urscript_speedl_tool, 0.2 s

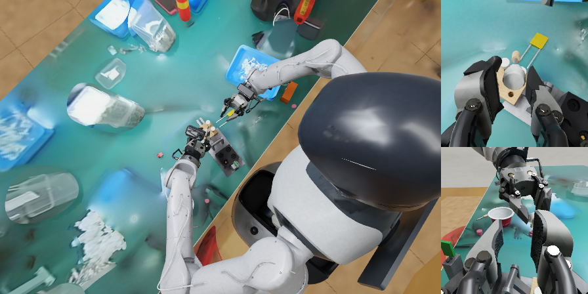R 25 937 318, -62 -21 -76, -78 0 63, 28. L -57 973 261, 31 42 85, 93 2 -36, 22. Camera 1179, 1 98 20, 100 -1 0

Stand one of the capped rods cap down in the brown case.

speedl(in_tool([0.000, 0.000, 0.000, 0.00, 0.00, 0.00]), a=5) # right
rq_move(198) # right
speedl(in_tool([0.052, 0.025, -0.079, -0.29, 1.02, 0.03]), a=5) # left
rq_move(235) # left
